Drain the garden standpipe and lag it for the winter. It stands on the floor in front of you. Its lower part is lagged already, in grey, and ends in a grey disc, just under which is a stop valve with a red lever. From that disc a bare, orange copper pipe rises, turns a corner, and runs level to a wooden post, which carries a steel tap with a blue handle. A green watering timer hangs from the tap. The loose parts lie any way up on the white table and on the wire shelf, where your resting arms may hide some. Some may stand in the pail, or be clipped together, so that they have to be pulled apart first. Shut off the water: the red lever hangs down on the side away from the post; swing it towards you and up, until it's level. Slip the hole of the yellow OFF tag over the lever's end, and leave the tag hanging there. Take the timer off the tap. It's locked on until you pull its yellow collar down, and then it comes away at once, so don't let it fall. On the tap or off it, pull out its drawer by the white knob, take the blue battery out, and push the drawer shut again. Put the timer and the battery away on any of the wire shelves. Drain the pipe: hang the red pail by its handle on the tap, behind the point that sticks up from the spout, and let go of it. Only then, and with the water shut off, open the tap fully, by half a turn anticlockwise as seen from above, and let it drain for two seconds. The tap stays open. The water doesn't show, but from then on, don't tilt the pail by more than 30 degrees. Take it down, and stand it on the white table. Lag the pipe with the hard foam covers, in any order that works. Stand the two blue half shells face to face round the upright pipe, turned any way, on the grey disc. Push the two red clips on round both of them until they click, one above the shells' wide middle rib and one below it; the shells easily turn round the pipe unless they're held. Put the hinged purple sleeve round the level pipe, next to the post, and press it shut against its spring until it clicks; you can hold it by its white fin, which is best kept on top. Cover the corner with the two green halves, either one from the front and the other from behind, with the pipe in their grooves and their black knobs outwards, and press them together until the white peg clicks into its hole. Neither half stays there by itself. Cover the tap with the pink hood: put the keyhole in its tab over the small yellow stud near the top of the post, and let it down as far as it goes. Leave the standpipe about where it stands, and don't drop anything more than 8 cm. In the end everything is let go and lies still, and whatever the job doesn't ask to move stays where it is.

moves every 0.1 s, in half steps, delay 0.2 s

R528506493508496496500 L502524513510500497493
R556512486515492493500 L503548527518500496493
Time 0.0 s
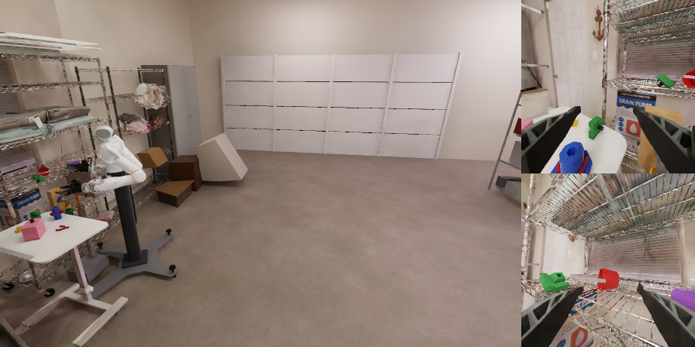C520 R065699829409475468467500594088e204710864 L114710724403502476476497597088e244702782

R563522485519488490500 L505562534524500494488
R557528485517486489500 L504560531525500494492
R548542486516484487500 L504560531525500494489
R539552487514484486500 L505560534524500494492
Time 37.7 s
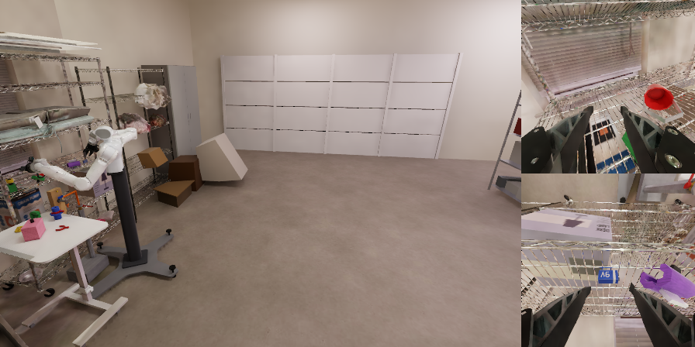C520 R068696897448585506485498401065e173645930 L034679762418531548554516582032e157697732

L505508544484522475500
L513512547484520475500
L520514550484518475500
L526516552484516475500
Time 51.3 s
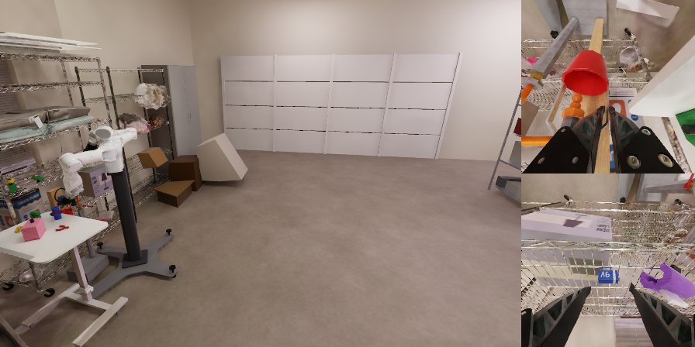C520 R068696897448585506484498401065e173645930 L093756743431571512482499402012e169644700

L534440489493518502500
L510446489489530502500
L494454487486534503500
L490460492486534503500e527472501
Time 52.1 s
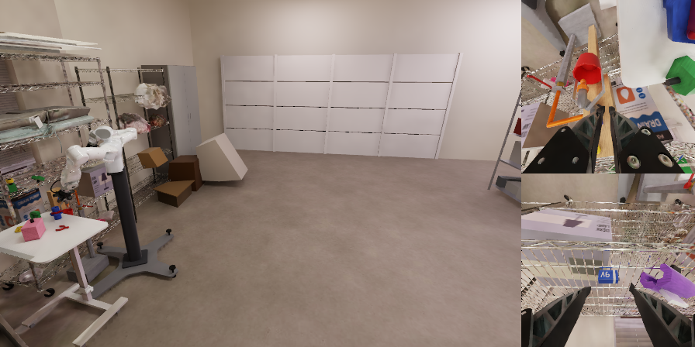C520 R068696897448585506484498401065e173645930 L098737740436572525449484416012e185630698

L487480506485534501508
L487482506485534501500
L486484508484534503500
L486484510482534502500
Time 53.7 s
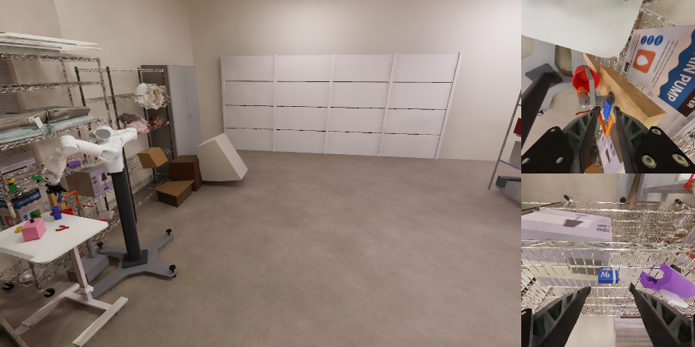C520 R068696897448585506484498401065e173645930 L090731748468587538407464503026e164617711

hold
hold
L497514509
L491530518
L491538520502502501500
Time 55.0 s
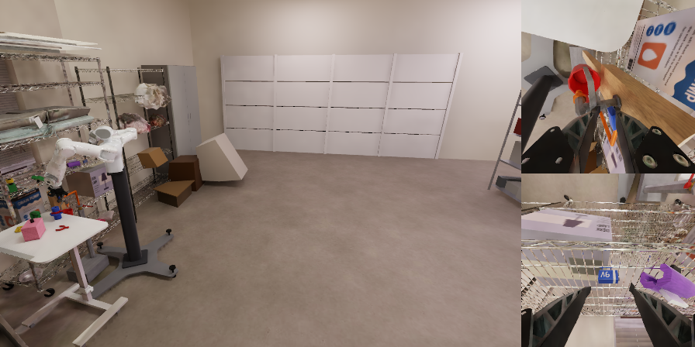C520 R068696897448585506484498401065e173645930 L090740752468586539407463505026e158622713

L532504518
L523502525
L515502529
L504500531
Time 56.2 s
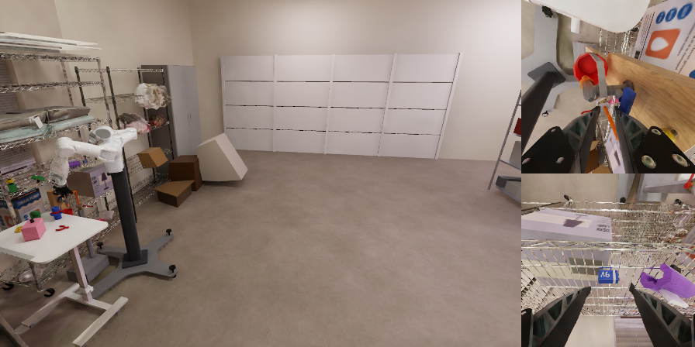C520 R068696897448585506484498401065e173645930 L095741760470587539406465506025e157621714

L510492495
L517476487
L523462483
L524454481
L524452481
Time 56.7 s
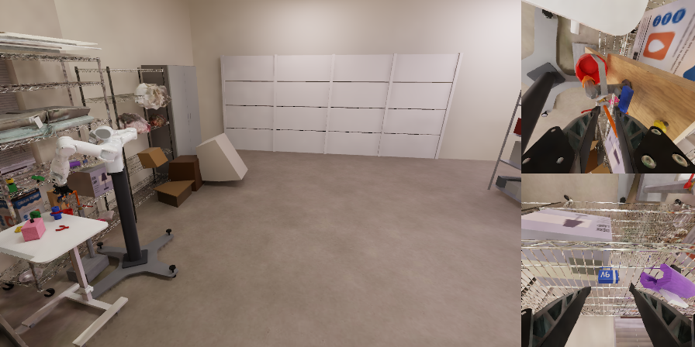C520 R068696897448585506484498401065e173645930 L096737758469587539407464505025e160618713

L517472489
L507492498e514502490
L508502503e505508491
L504502501
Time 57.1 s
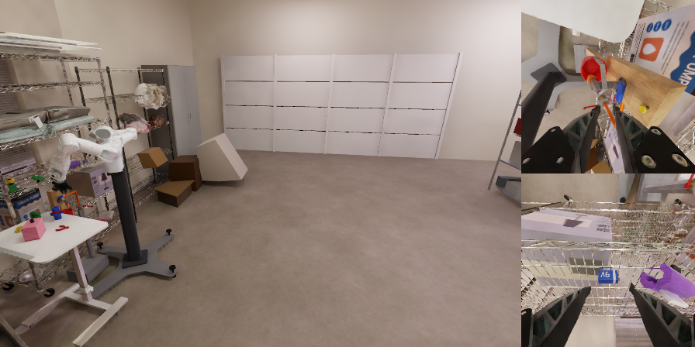C520 R068696897448585506484498401065e173645930 L099730755468587539407464505025e168613711

L506502502
L504502501
L504502501
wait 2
L506502507510488502500
L510504514519476505500
L515508516524472504500
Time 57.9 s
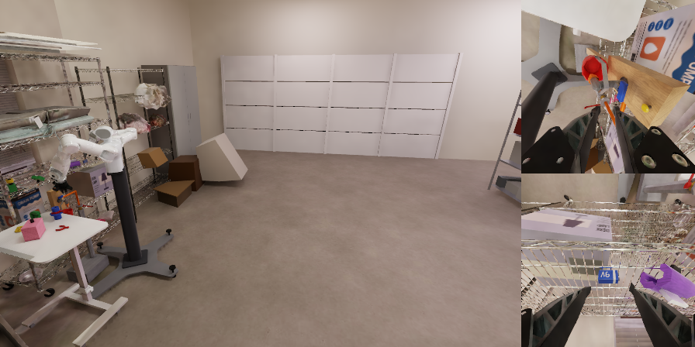C520 R068696897448585506484498401065e173645930 L099730756468586540407464503025e169615710

L515508518526474505500
L513512517524472504500
L513514517524472504500
L515514516524472504500
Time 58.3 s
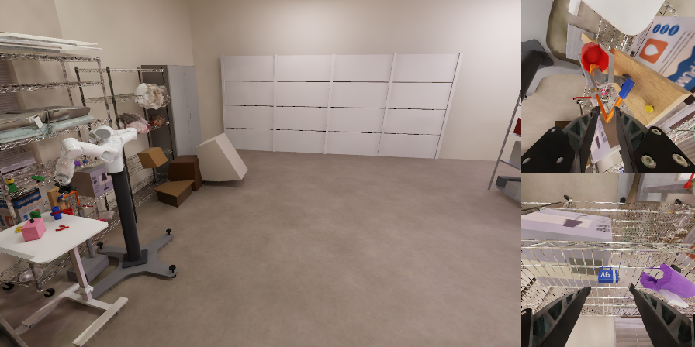C520 R068696897448585506484498401065e173645930 L102731759454576546411461476025e176622703

L515516516524472504500
L515516516524472504494
L515516516524472504494
L515514516524472504500
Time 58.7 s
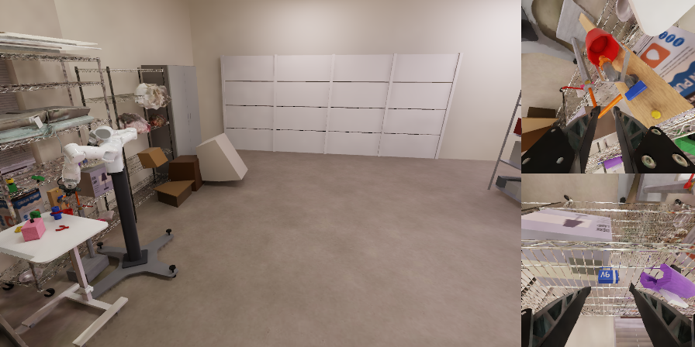C520 R068696897448585506484498401065e173645930 L104734762443567547419463455024e180629699

L516514514525472503500
L515516512523472502500
L514516509522470504500
L516516510522470504500
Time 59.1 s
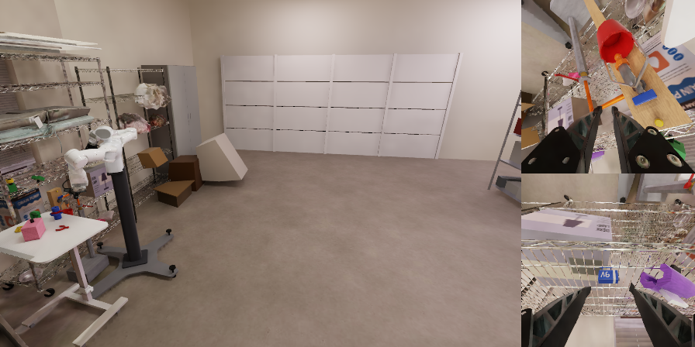C520 R068696897448585506484498401065e173645930 L107737765430556544434471431020e182640696

L516520508523472502500
L511520504523472502500
L508524501520470503500
L501530496520470503500e489562507
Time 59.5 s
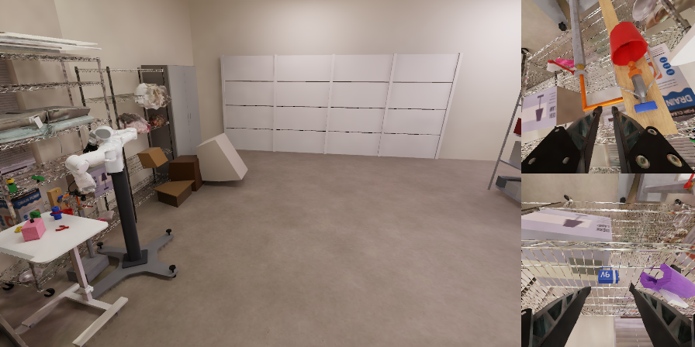C520 R068696897448585506484498401065e173645930 L110741766419547536452482414020e181650696

L499534496520474503500e490560509
L496522492512484502500
L494516493506490500500
L488514491506488502500
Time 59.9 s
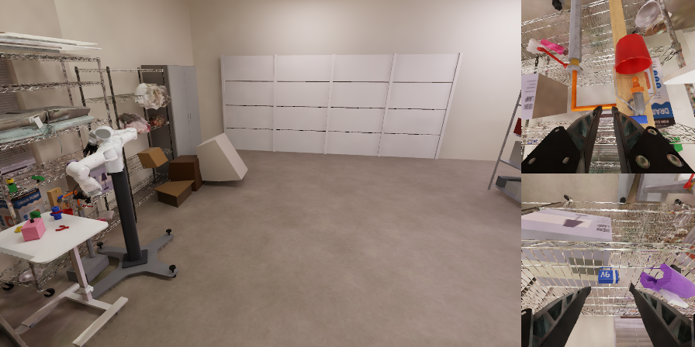C520 R068696897448585506484497401065e173645930 L110746765413541526468493405020e179660697

L490516492506490502500
L492514493504492501500
L492512493504492501500
L491512495506492500500
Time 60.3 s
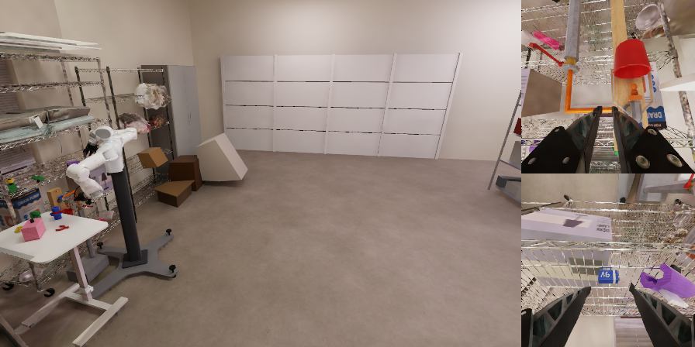C520 R068696897448585506484497401065e173645930 L109749763411540521475496403020e178664699

L492514493504492501500
L493508495
L496504499
L496500499
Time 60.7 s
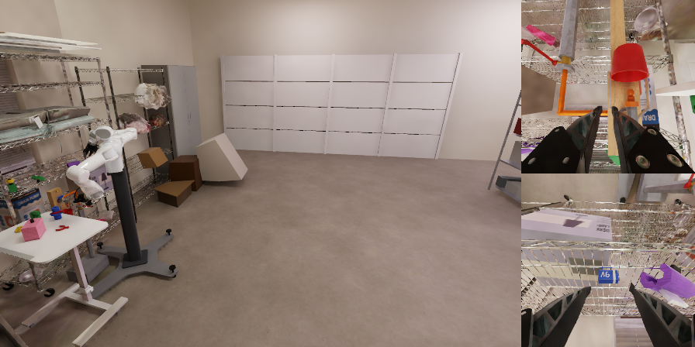C520 R068696897448585506484497401065e173645930 L108751762410539518480499402020e176667699

hold
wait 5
L475510504498498499500
L450522507496498499500
L450520509
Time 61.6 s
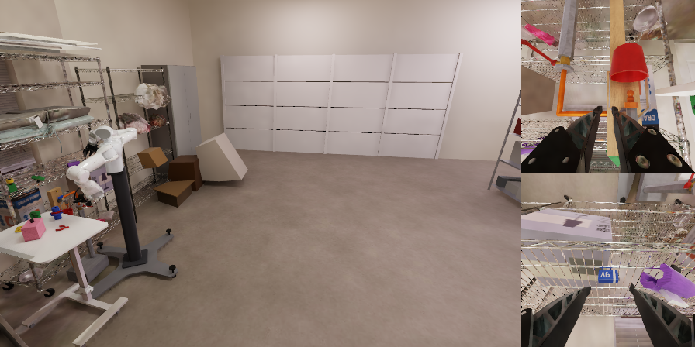C520 R068696897448585506484497401065e173645930 L106752762409539518480499402020e175667700

L462516505496500501500
L469514504
L471512504
L484508503
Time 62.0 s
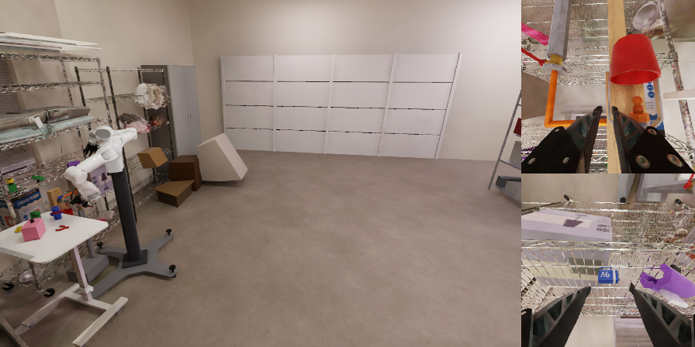C520 R068696897448585506484497401065e173645930 L097756764409539516481497402020e169670703

L494504500
L501502498501500498480
L501500498501500498480
L501498498500500500493
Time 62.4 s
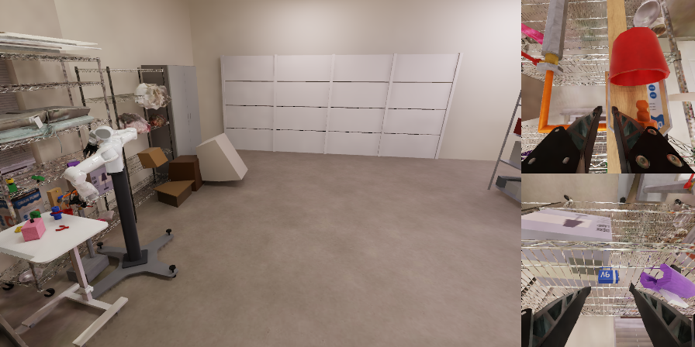C520 R068696897448585506484497401065e173645930 L095757764409539516481497402014e167671705

hold
hold
hold
L503484499
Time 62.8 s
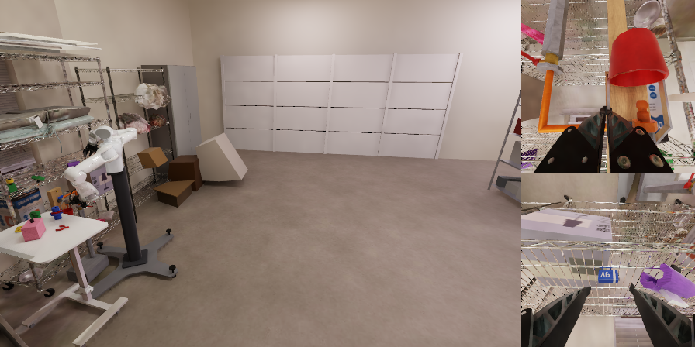C520 R068696897448585506484497401065e173645930 L095757764410539516481497402003e168670704

L504466499
L520472497e530488483
L536488494e536498483
L544500491
L543500492
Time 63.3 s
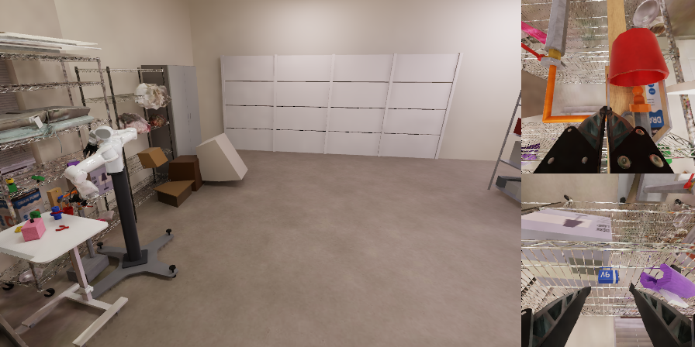C520 R068696897448585506484497401065e173645930 L099752763409539516481497402003e172668702

L545502493
L545502493
L527502497
L523500496
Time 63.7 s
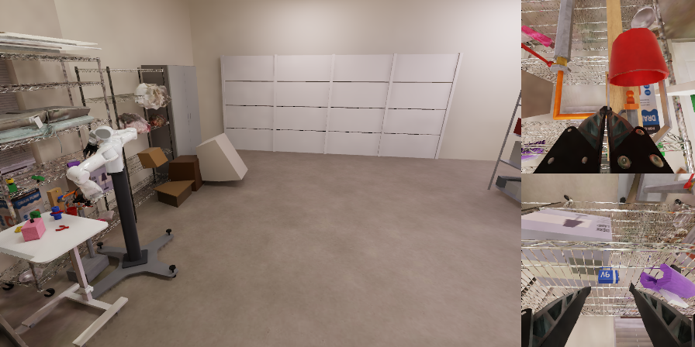C520 R068696897448585506484497401065e173645930 L107752762409539516481496402003e177668700

L525496496
L528500493
L516498497
L520490497
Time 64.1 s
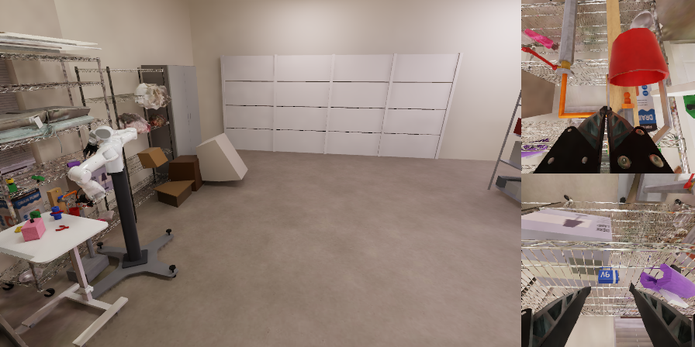C520 R068696897448585506484497401065e173645930 L112752761410539516481497402003e181667698

L529480496
L521486495e533492491
L507494498e518500496
L499498502
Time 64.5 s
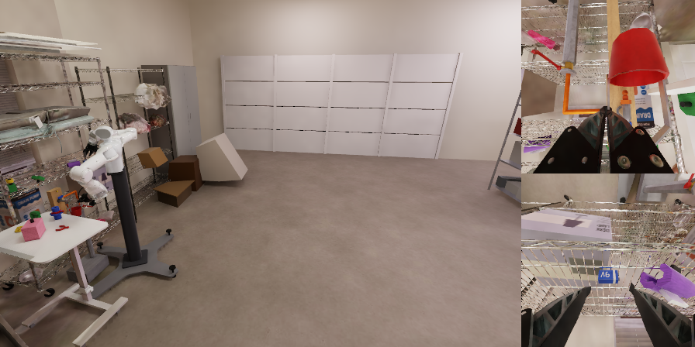C520 R068696897448585506484497401065e173645930 L117750760410540516481497402003e184666697

hold
hold
L524464481504498501498
L550430461508498503498
L563420449509492503498
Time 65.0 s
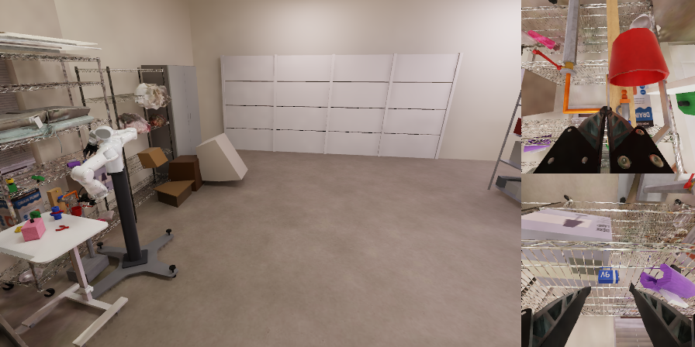C520 R068696897448585506484497401065e173645930 L118746759409539517481498402003e194662697

L562420446511490506498
L556426440505488508498
L551430429501484509498
L539444435497486508498e617450575
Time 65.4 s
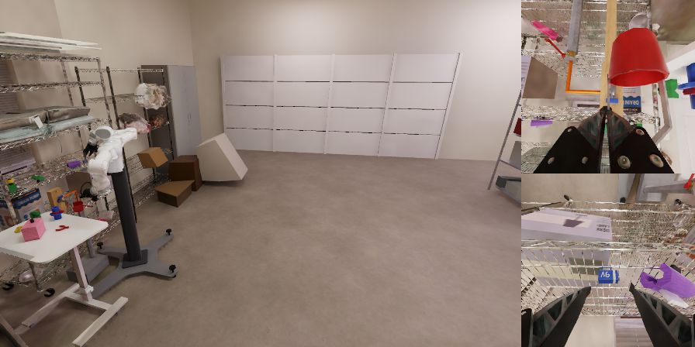C520 R068696897448585506484497401065e173645930 L132731748407534515485503401003e224650700

L532460437494488504498e562452552
L529472445496490501498
L529478438498488499498
L525482437498490499498
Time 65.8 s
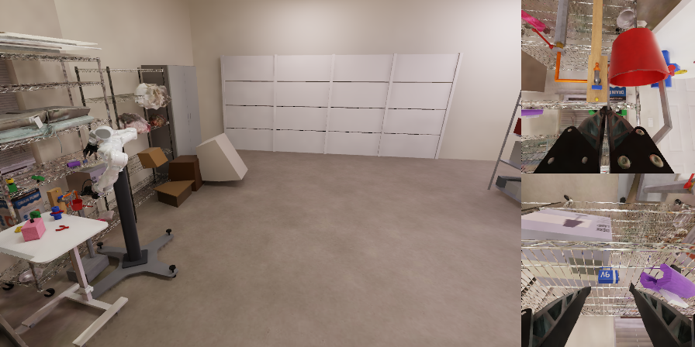C520 R068696897448585506484497401065e173645930 L139722735405532506494500400003e247640713

L524488430497488497498
L522492429497488497498
L517494430497490497498e500476506
L514496426498492499498e492478497
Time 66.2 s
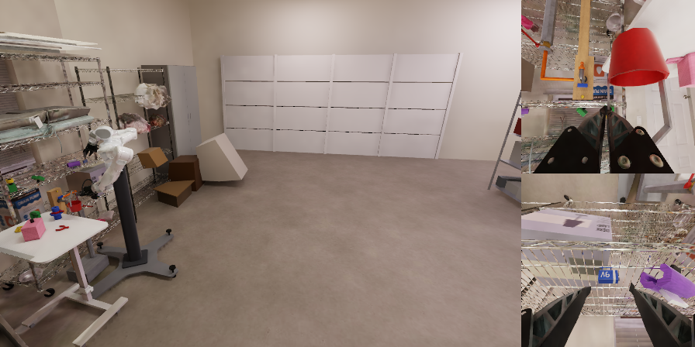C520 R068696897448585506484497401065e173645930 L144719723406533499501499400003e252634720

L512498428498492499498
L510500427499492497498
L508500426499492497498
L508502424496492499498
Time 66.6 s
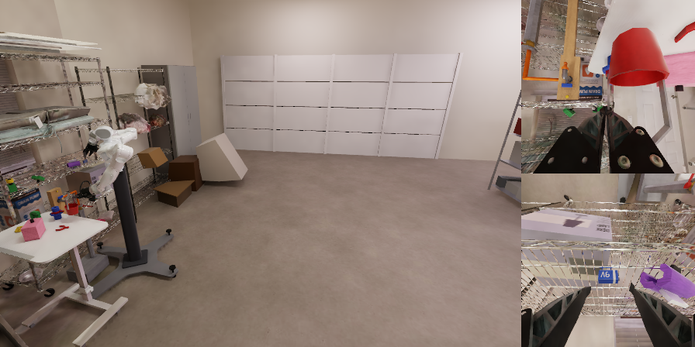C520 R068696897448585506484497401065e173645930 L146718710406534494506499400003e252632720

L506500426496492499498
L501500426498492499498e483496481
L501502428500492500498e479496477
L500504430499492497498
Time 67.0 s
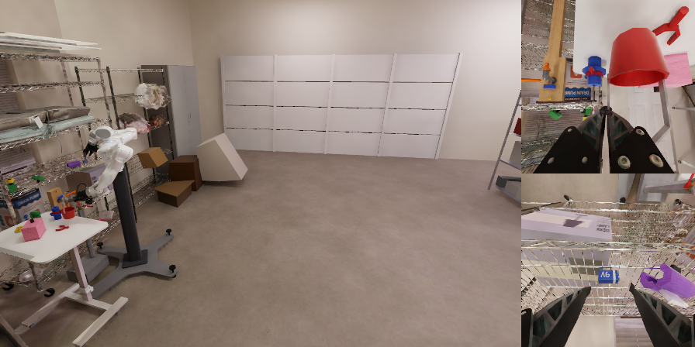C520 R068696897448585506484497401065e173645930 L147718695407535488512498401003e251632720

L501502426499492497498
L499502427500494500498
L500504425498492499498
L500504425498492499498
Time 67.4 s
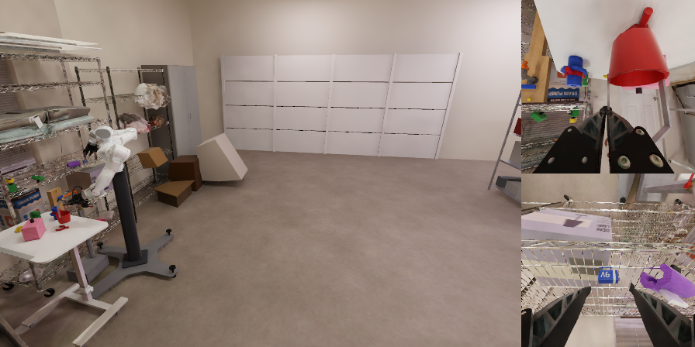C520 R068696897448585506484497401065e173645930 L147719681408536484517498401003e248632716

L497502427498492499498e475506476
L498504425499492497498e471506474
L496506428501494498498
L497508427501492498498
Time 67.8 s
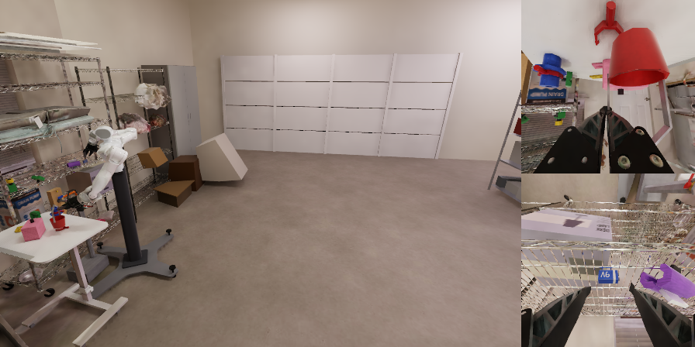C520 R068696897448585506484497401065e173645930 L146720665410537478523498403003e244635711

L495506426498492499498
L495504426498492499498
L496506428498492499498
L498502454
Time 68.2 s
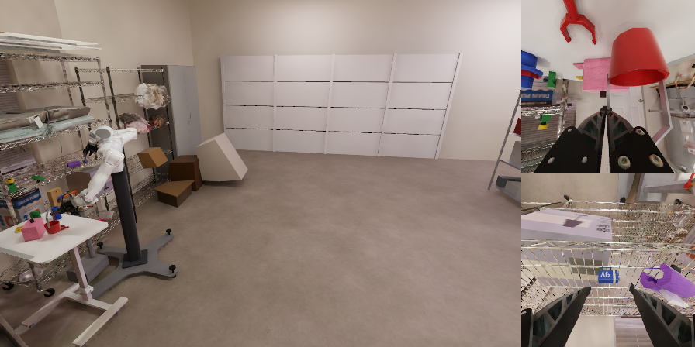C520 R068696897448585506484497401065e173645930 L146721652411538474527498404003e240638708

L496508464500496500498
L497514463501496498498
L497514463
L500508472500496500498
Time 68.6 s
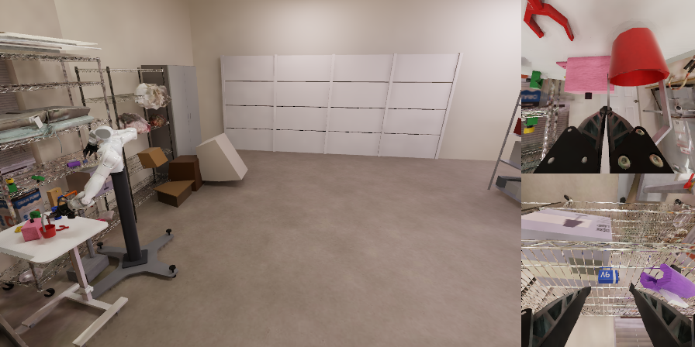C520 R068696897448585506484497401065e173645930 L145723642412538471530497405003e235641704

L499512485
L500516494
L501518496
L502516494
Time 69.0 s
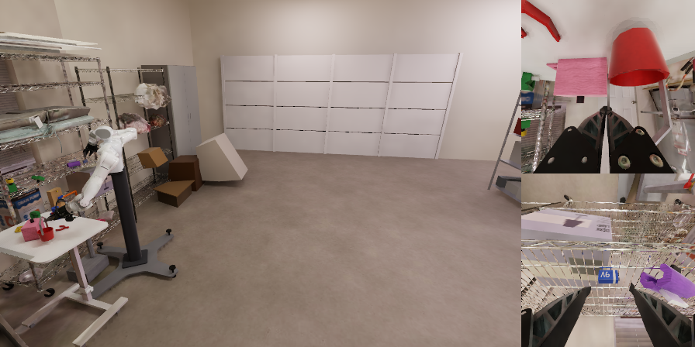C520 R068696897448585506484497401065e173645930 L144726639413538470532497405003e232643702

L501514496
L501514496
L501516496
L501510496
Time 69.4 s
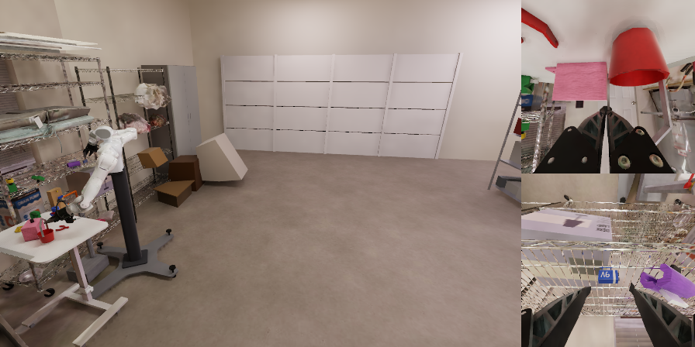C520 R068696897448585506484497401065e173645930 L144729638413538470532497405003e230645701

L503504497
L503504499
L503504499
L503504499
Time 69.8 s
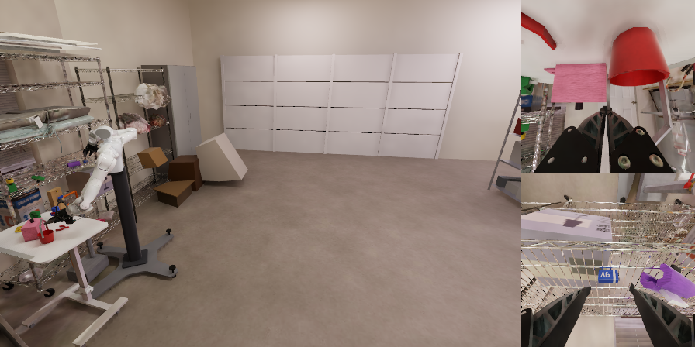C520 R068696897448585506484497401065e173645930 L144729638413538469532497405003e229645701

L503504499
L503504499
L503504499
L503504499
L504504499
L504504499
L504504499
L504504499
L504504499501500498521
L504504501501500498521
L497496501498500499514
L496492501
L496494501
L497496501
